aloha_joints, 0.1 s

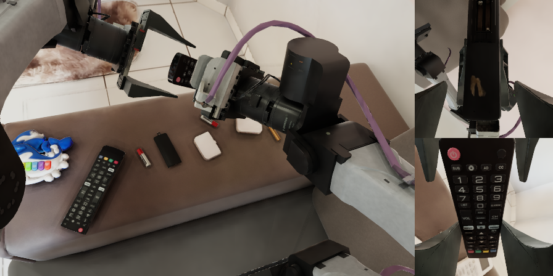R joints 3 64 33 8 -29 -56, 353 -154 177, 78 53 -34, 60 -46 66, 45. L joints -22 135 122 -66 67 -58, 368 -97 199, -27 -88 -39, 61 -47 64, 81. Camera 68 5 578, 39 -26 -88, -30 -94 15
[-0.380, 2.360, 2.130, -1.150, 1.164, -1.006, 0.94, 0.053, 1.122, 0.576, 0.146, -0.509, -0.978, 0.52]

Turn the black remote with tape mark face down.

[-0.395, 2.324, 2.096, -1.147, 1.180, -1.010, 0.94, 0.053, 1.122, 0.576, 0.146, -0.509, -0.978, 0.35]
